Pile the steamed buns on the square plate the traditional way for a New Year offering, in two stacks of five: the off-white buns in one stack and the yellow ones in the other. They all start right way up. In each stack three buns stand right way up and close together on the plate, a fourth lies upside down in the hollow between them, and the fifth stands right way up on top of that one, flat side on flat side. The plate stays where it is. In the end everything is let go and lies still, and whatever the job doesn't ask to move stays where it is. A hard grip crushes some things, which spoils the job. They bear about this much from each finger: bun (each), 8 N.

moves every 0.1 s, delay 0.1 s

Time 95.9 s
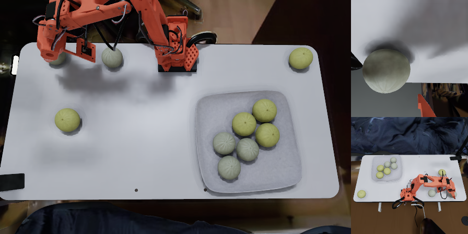C577 R428622315448585498501498400067

R497520499500500498495
R498514500500500498495
R498506502500500500493
R499503503500500500493
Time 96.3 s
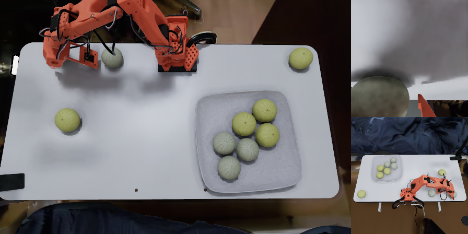C577 R427629314450586498501498400063

R499501502500500500493
R500501502500500500493
R499500501500500500493
R499500501500500500493
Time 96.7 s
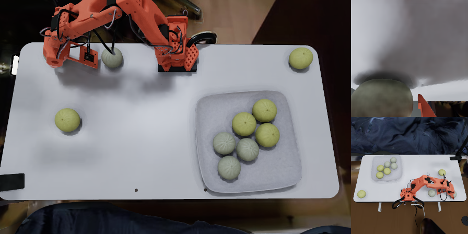C577 R427630315449586498500498400054

hold
hold
hold
R500493497500499500495
R499486496500498501506
